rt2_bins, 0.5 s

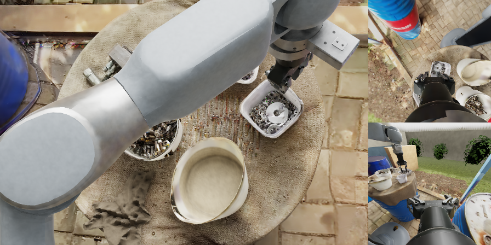R 309 -457 214, 76 31 -57, 39 -92 2, 102. L 543 -52 112, -8 -4 -100, -79 61 4, 32. Camera 299 4 881, 22 17 -96, 3 -98 -17

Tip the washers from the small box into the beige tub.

0 128 128 128 128 128 128 0 128 127 114 130 132 112 174
